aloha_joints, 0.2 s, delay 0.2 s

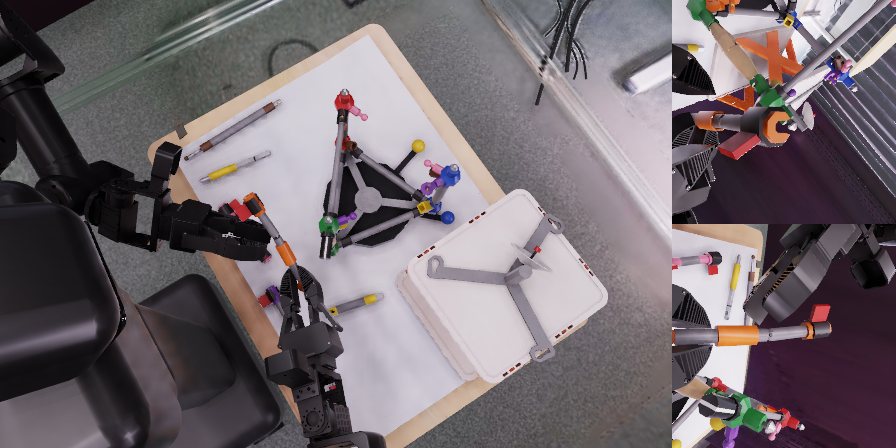R joints -33 -75 78 -129 -23 -13 5, 292 -38 199, 31 92 -25, 92 -22 32, 13. L joints -32 68 -108 -140 64 -45 21, 271 33 224, 71 -70 -11, -39 -52 76, 43. Camera 270 -193 1102, 13 21 -97, 85 -53 0
[-0.554, 1.189, -1.879, -2.437, 1.123, -0.777, 0.363, 0.45, -0.572, -1.310, 1.356, -2.251, -0.405, -0.231, 0.087, 0.14]

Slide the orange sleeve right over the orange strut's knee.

[-0.590, 1.128, -1.849, -2.420, 1.176, -0.740, 0.389, 0.46, -0.572, -1.310, 1.356, -2.251, -0.405, -0.231, 0.087, 0.00]
